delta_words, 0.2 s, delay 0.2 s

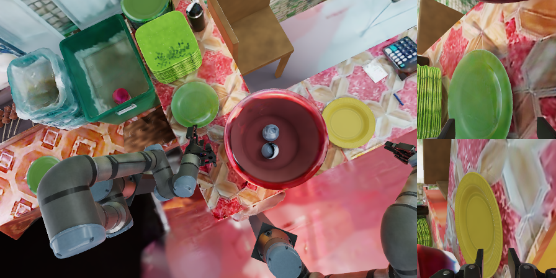R 657 1113 136, -63 53 57, 39 85 -36, 30. L -149 1083 200, 8 63 77, 24 74 -63, 87. Camera 1382, -10 98 16, 100 10 0

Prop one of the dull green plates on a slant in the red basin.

R right 0 close 1 L left 46 down 29 near 12 tipaway 9 cw 9 tipleft 14 open 1
